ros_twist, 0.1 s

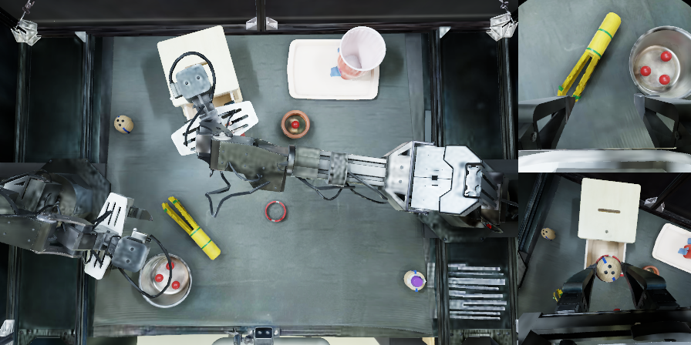R 167 95 165, 46 19 -87, 39 -92 1, 46. L -71 243 135, -13 -41 -91, -95 31 -1, 62. Camera 3 -6 849, 8 1 -100, 0 -100 -1

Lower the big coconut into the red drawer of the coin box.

right_twist: {linear: {x: 0.028, y: 0.018, z: -0.001}, angular: {x: 0.00, y: 0.00, z: -0.09}}
right_gripper: {position: 0.003}
left_twist: {linear: {x: -0.009, y: 0.005, z: -0.001}, angular: {x: 0.00, y: 0.00, z: -0.05}}
left_gripper: {position: 0.063}
